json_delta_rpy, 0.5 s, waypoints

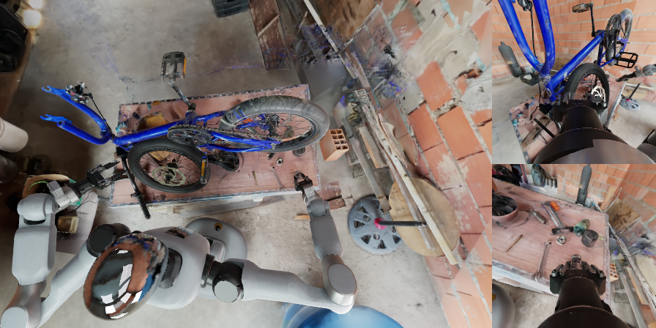R 533 -406 33, 65 32 -69, 59 -78 19, 33. L 257 359 335, 80 -44 -42, -48 -88 0, 49. Camera 165 -231 1269, 27 9 -96, 30 -96 -1

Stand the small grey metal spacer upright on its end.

{"right": {"position": {"x": 1.9, "y": 1.7, "z": 2.8}, "rotation": {"roll": -38.6, "pitch": -4.9, "yaw": 40.5}, "grip": 0.22}, "left": {"position": {"x": 0.3, "y": 0.4, "z": -0.3}, "rotation": {"roll": 0.1, "pitch": 0.1, "yaw": 0.0}}}
